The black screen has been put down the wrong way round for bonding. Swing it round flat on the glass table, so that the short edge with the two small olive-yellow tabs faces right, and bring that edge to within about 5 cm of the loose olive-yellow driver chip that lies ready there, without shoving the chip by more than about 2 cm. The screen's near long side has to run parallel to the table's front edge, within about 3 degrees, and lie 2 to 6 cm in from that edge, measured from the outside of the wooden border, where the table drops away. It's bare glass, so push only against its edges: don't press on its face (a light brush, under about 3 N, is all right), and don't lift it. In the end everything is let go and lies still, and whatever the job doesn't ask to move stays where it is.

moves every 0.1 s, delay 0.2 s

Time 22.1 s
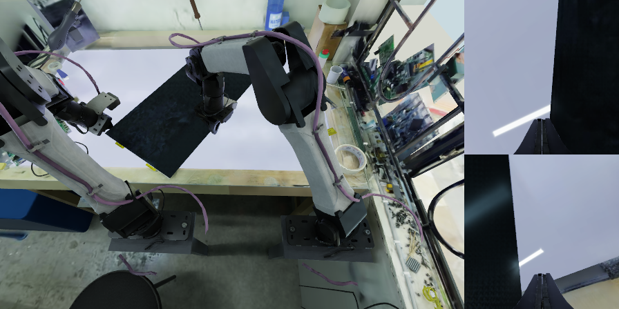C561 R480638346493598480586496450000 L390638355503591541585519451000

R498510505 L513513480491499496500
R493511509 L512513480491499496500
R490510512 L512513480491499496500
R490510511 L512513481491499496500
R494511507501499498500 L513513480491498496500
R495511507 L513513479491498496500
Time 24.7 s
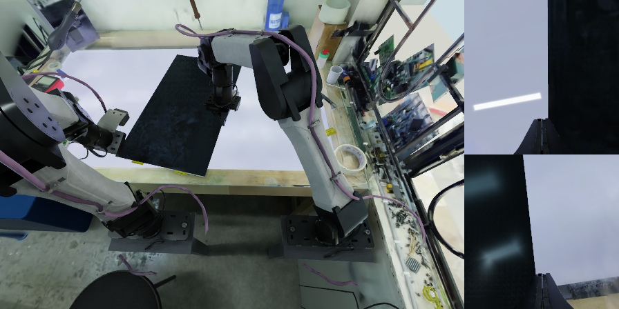C561 R488638355496597477597498475000 L404638336492592539596518477000

R517511510502492496500 L530510475494492494500
R516511510502492496500 L530510475494492494500
R515511510502492496500 L530510476494492494500
R514511510502491496500 L530510476494492494500
R514511509502491497500 L531510476494492494500
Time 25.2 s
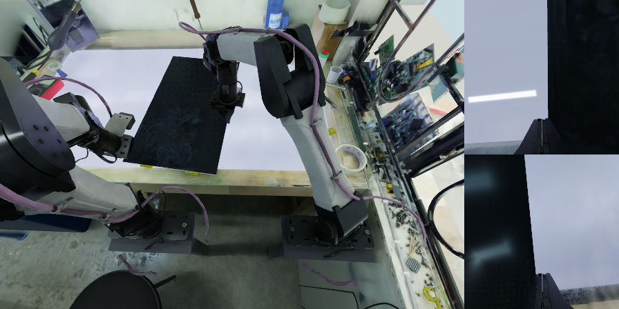C561 R492638357499598478599498484000 L411638332489592538597518485000

R513511509502491497500 L531510475494492494500
R513511509502492497500 L531510475494492494500
R512511509503492497500 L530510475494492494500
R512511510503492497500 L530510475494492494500
R511510510503491498500 L530510475494491494500
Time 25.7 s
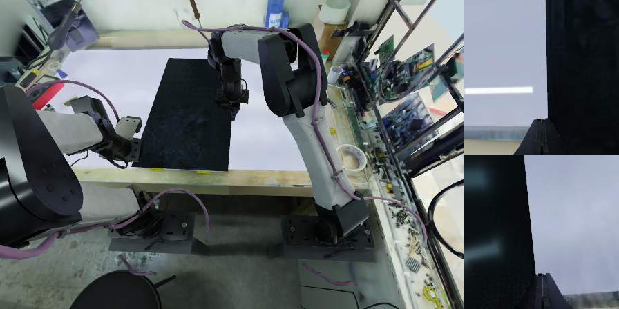C561 R496638360502598479600497493000 L418638328486592537598518493000

R511510510503491498500 L531510475494491494500
R510510510503492498500 L530510476494491495500
R510510510503492498500 L529510476494491495500
R509510510503492498500 L528510476495490495500
R508510510503491499500 L528510476495490494500
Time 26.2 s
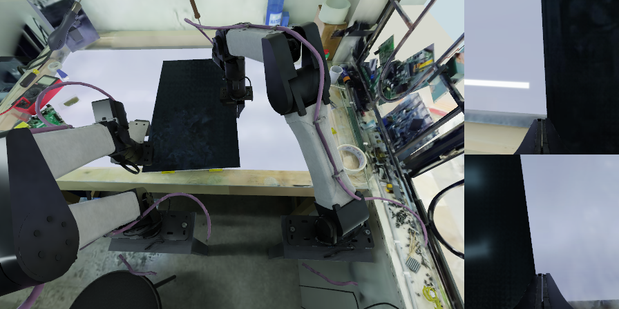C561 R500638363504598482600496502000 L426638324482592536598519501000

R507510510503491499500 L528510477495490494500
R506510510503491499500 L527510477494490494500
R506510510503492499500 L526510478495490495500
R505510510503492500500 L527510478495490495500
R505510510503492500500 L527510478495489494500
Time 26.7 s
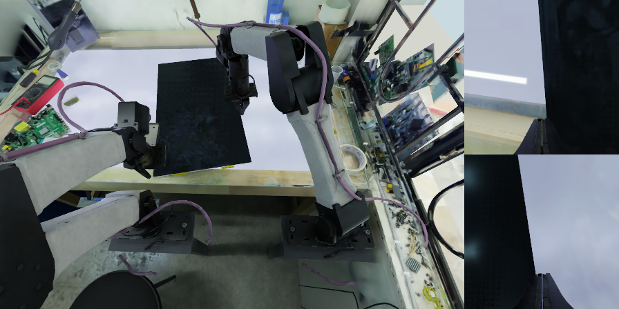C561 R504638366507599486599495511000 L434638321479592534598519509000

R504510510503492500500 L527510479495489494500
R503510510503491500500 L526509480495489494500
R502510510503491501500 L527508482495489493500
R502510510503491501500 L528508483495489493500
R502510511503492501500 L529508484495489492500
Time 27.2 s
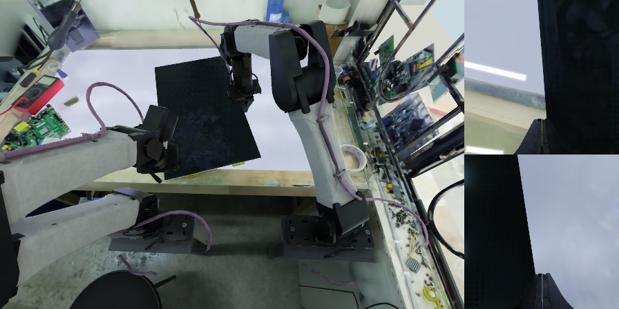C561 R507638369509599489598493520000 L441638318474591532596521518000

R501510511503492501500 L530508485496489492500
R501510512503492501500 L531508486496488491500
R500510512503491501500 L533508486496488490500
R500510513503491502500 L534508487497488489500
R499511513503491502500 L535508488497488488500
